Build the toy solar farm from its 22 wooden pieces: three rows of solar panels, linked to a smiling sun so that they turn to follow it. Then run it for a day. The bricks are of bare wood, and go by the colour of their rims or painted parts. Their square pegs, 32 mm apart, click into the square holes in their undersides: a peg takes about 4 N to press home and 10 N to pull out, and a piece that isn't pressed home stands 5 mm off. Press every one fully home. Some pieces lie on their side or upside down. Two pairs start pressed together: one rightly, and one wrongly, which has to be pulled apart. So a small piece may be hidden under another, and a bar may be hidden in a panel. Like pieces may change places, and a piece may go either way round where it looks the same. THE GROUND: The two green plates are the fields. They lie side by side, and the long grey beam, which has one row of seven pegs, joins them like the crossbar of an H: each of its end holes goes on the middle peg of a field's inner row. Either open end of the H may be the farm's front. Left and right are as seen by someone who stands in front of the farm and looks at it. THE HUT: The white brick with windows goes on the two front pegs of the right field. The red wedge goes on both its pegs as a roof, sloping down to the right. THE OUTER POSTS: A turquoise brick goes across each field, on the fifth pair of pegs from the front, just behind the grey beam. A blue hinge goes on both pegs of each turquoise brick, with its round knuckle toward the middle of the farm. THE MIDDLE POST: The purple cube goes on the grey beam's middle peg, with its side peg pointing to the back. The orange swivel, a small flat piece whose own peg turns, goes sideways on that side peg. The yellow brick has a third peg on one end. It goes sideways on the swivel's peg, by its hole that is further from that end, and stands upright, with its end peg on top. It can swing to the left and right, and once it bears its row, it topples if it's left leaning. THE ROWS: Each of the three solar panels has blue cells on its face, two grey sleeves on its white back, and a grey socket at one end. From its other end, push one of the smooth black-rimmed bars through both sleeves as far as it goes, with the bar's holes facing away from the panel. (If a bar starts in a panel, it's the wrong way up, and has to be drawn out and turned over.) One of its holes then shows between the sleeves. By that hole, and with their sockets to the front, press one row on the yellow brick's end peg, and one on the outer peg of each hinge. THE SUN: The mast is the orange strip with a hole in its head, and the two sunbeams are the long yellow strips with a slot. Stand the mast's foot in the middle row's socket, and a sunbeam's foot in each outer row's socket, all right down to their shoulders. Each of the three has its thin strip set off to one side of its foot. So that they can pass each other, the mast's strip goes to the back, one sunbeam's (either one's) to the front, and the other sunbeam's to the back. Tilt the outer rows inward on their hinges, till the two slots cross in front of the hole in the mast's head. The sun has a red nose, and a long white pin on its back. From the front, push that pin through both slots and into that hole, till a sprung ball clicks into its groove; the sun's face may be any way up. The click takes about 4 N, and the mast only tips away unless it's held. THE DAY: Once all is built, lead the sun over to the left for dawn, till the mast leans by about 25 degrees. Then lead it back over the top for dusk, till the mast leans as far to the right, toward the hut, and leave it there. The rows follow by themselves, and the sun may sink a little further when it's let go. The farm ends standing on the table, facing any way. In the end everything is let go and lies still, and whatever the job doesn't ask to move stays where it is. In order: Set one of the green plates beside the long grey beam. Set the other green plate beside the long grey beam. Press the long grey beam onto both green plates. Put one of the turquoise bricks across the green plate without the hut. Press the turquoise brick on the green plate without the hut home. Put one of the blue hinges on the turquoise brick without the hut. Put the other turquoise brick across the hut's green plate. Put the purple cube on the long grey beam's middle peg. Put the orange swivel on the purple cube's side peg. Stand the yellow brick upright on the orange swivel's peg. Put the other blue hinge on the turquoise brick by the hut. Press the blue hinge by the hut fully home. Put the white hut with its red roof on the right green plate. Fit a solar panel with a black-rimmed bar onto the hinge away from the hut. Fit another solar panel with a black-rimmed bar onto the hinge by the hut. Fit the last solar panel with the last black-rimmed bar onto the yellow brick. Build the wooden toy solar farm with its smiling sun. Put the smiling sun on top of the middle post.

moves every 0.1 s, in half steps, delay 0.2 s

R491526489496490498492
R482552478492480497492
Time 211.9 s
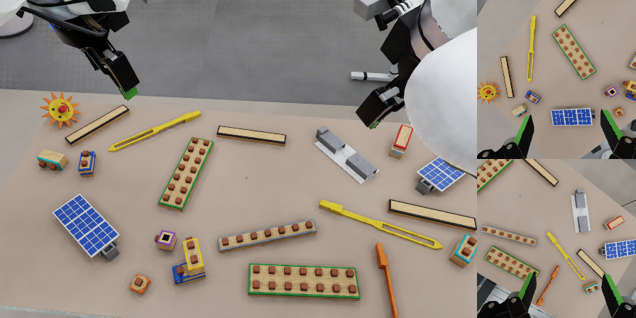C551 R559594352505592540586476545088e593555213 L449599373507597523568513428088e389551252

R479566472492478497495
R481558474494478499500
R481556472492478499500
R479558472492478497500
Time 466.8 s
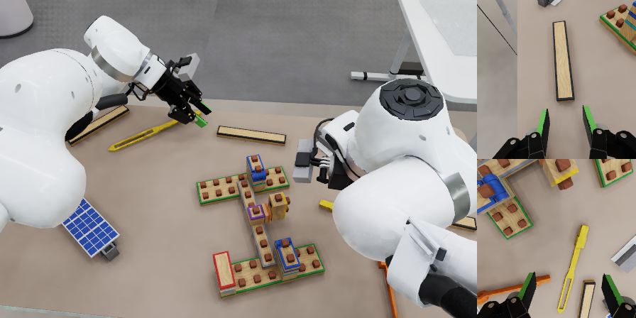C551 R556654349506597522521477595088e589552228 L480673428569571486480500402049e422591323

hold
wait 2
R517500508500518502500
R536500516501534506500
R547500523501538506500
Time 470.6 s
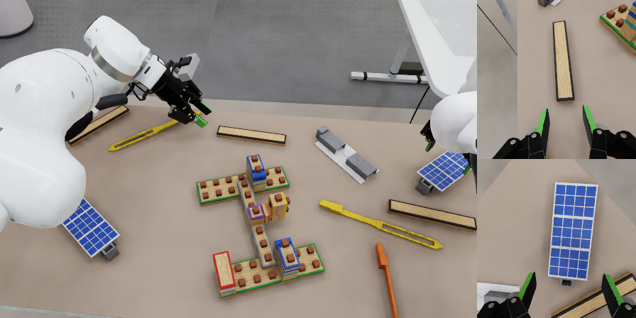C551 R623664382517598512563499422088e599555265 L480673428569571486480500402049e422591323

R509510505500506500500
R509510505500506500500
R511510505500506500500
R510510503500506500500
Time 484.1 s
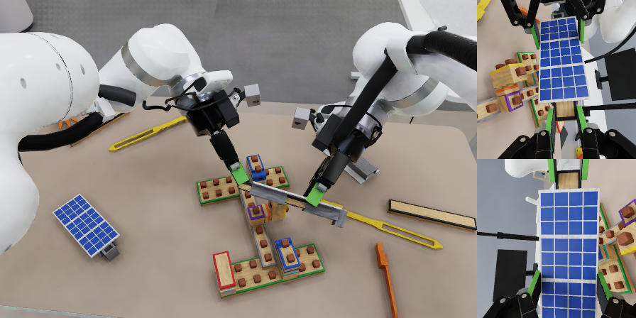C551 R533647342443544430504586550072e596565286 L503642352547543423495414449031e422572305

L506500499
L506500499
L506500499
L506500499
L506500501
R496500500 L504500502
R496500500 L504500500
R496500500 L504500500
R496498500 L504500500
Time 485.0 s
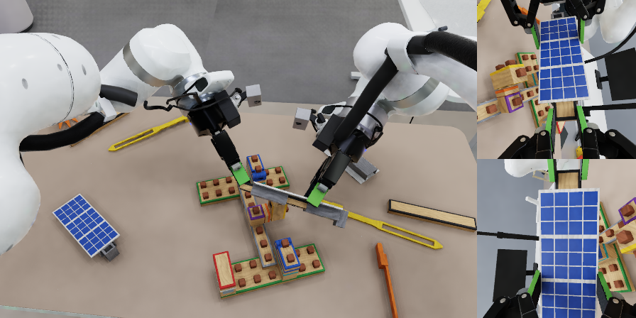C551 R533647342444544430504586550072e596565286 L503642352547543423495414449031e422572305

R496498500 L504500500
R496498500 L504500500
R496498500 L504500500
R496498500 L504500500
R496498500 L504500500
R496498500 L502498502500498500514
R496498500 L500498502500498500509
R496500500 L500500502500498500509
L498500500
R504500500 L490498505
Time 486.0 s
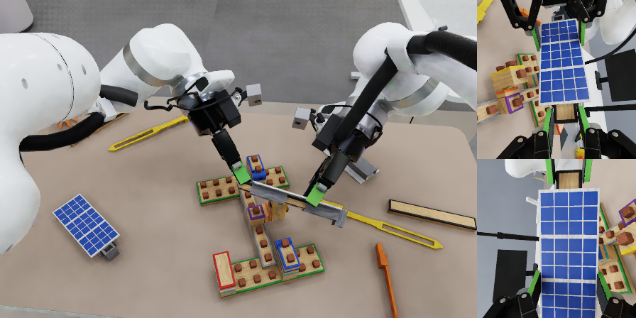C551 R532647342443543430504586550072e596565286 L504642352548543423496414450038e422572305

R504500500 L487496509
L482490520
L477486527
L472480537
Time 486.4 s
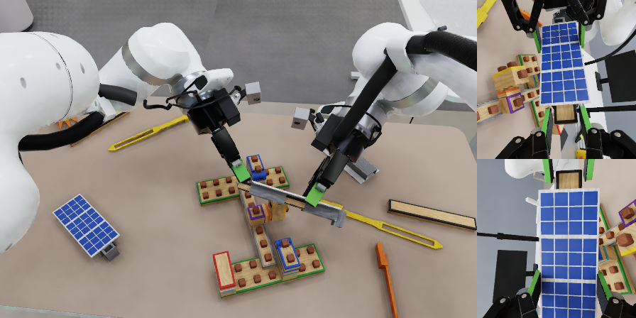C551 R532647342443544430505586550072e596565286 L503641353548543423496414449040e421573306

L468478541
R497492506504514498490 L462484502495492513508
R491486513510530495490 L458492460492482523508
R493486509508524497490 L471496453495486515507
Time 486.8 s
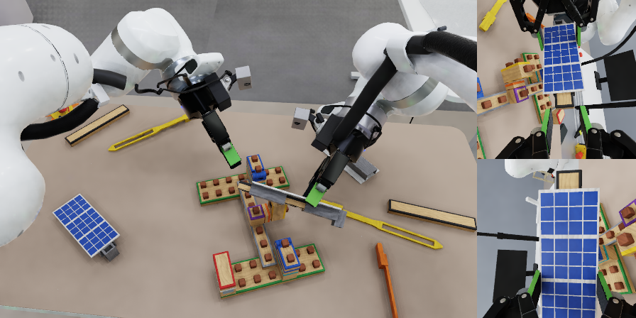C551 R532647342442544431505586550072e596564285 L498637360548543424498413450041e420573308

R490490503508522497490 L470494459498484516500
R484494518508528495490 L462500460492480525500
R493494511508524495490 L468500461498486516500
R490490505506520495490 L467492457497484514500
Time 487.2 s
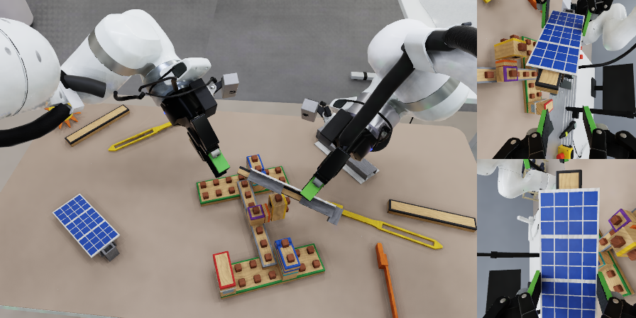C551 R531644345432550446518583553072e595559276 L492636352551546428517412456048e414565299

R484498520507528493490 L463498457492478523500
R489500515508522495490 L470500461496486517500
R488494505505522493490 L467492457496486517500
R486496520505530493490 L463498457490478523500
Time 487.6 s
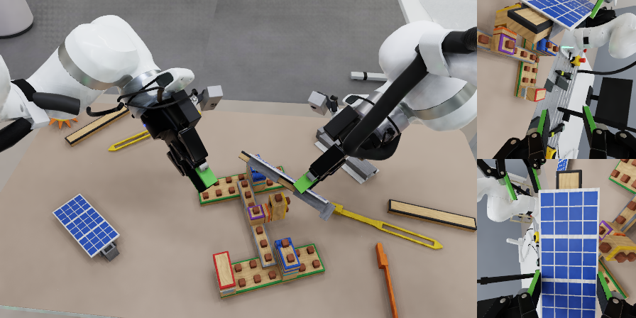C551 R529643348427555461531579554072e593555267 L486634343554551433534414463048e405557287

R490502517508524495490 L468500461495484515500
R487498507505522493490 L465492457497484514500
R486500520505528491490 L465496455492480521500
R489500515505522493490 L472498461495484515500
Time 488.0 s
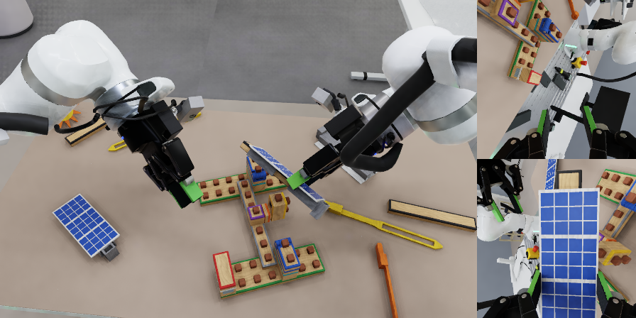C551 R527642350424560476543575551072e590553257 L480633335556554437549417472048e394552276

R487500509503522492490 L464496459495482515500
R488500521503530490490 L460498460492478521500
R491500515505522491490 L468498463497486514500
R485500508503520492490 L455496474495484515500
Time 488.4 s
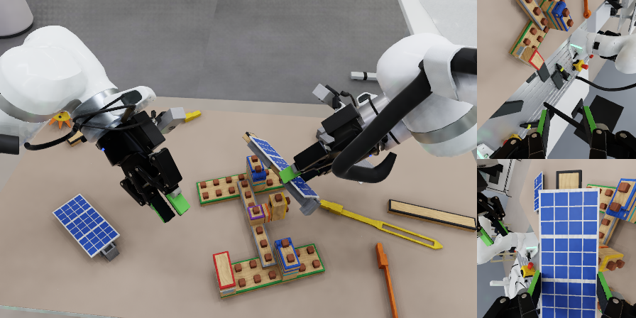C551 R525641354425566492556570543072e588552250 L474632327557558442563424485048e385551266

R490500523503530492490 L442502486490476521500
R492502517505522493490 L452500487495484513500
R487500507503520492490 L449496493497484512500
R492500521501530490490 L442504506492478521500
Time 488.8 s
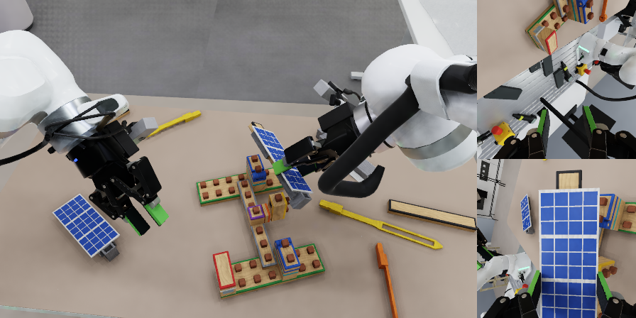C551 R523641358429570507568565535072e586551244 L464631322558562448573431498048e376552256

R492502517503522492490 L450502507495484515500
R487504507501520490490 L448496503493482513500
R494500521499530490490 L441504514490476519500
R494500519501522490490 L449502515495484513500
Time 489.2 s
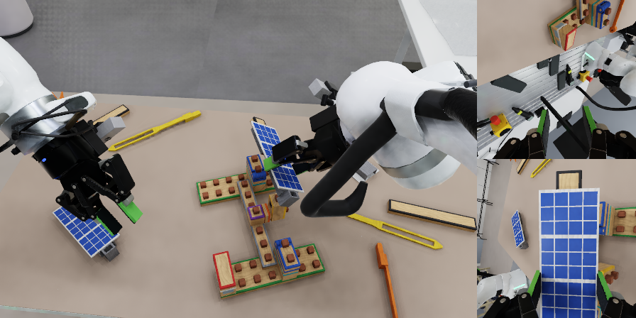C551 R520641360436574519576560524072e584551240 L454630323558567453579440512048e371553248

R487502509501520490490 L451498511495484511500
R496502521499530490490 L446504518492476517500
R494500517501522490490 L449504517495482513500
R489502511499520490490 L451498513493484513500
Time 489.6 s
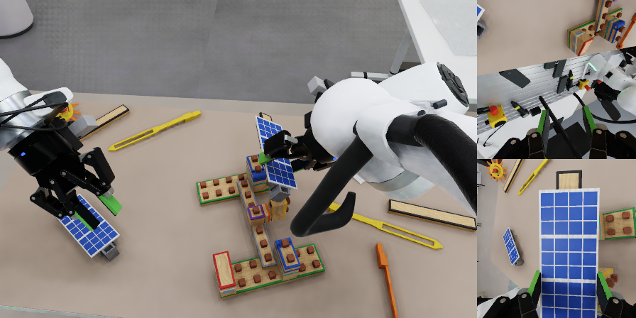C551 R519641364445579529583555509072e582552238 L444630327558570458582450528048e371554244

R496502522497530490490 L446502522490476517500
R492500517499522490490 L450502521495482513500
R485502514499520490490 L449500517495484511500
R494502525497528490490 L446502520491476515500
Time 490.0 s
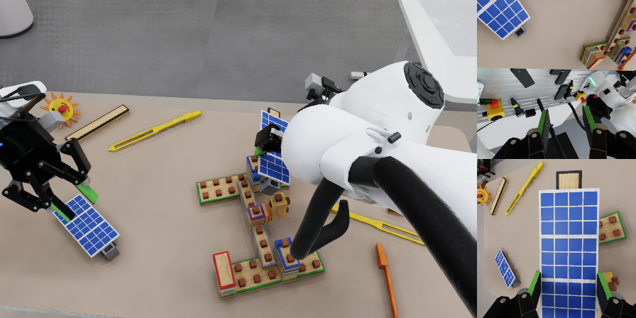C551 R517641367457582537587548494072e579552239 L434630332557574464580460544048e371555241

R492502521499522490490 L450502519495480511500
R487502515497522492490 L451502517493482511500
R492500521495530490490 L446504522491476515500
R490500517497522490490 L448500521495482513500
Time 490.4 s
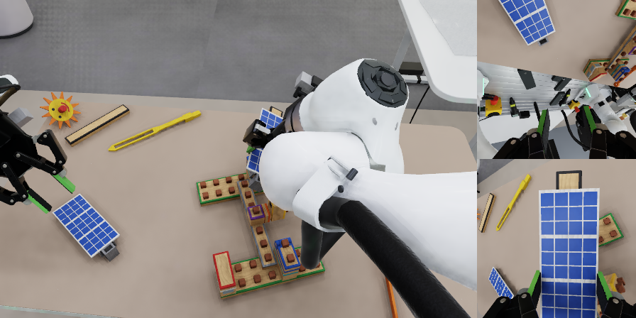C551 R515642370469586542588542478072e577553241 L424630336555577469575469558048e372555240

R488500517495520492490 L449500517495482511500
R492504521493528493490 L446502522491476513500
R490502519495522492490 L450502519495480511500
R486498518495520494490 L449502517495480509500
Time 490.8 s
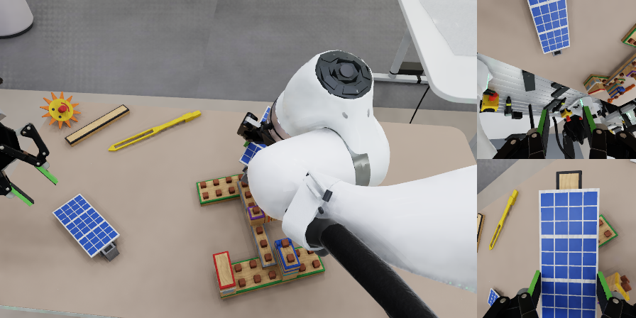C551 R513642372483589543585535461072e574553244 L414631341553581475567478571048e373555240

R488504517493526493490e496506537 L446504522491474513500
R488500517495522492490e485508530 L448502519495482511500
R488502517493524495490 L454502521495482511500
R488506517493528491490 L449506529493474511500
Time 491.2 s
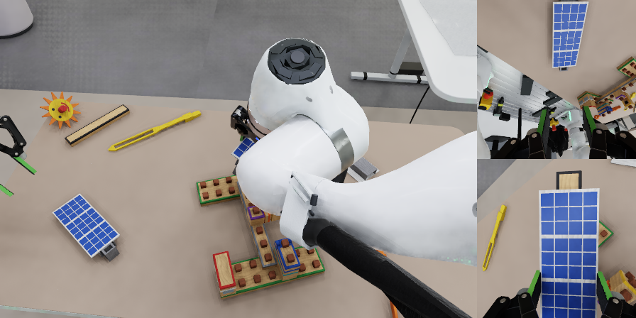C551 R512643376495591541579529446072e572554250 L403631346550584481555486583048e375554241

R485502514493520493490 L450508525495480509500
R481500512493522495490 L454510527495480509500
R489502515492528497490 L454512537493474513500
R494504519493520495490 L457512533495480509500
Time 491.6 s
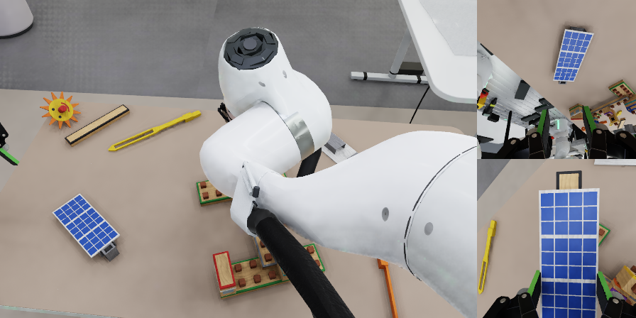C551 R509644378507593537570522432072e559559252 L394632351548587486541493591048e376553244

R483508512492520497490 L465516534495480507500
R491510511490526497490 L466520546495472509500
R493508515491520495490 L470518539497478508500
R487512511494520497490 L480522540497480506500
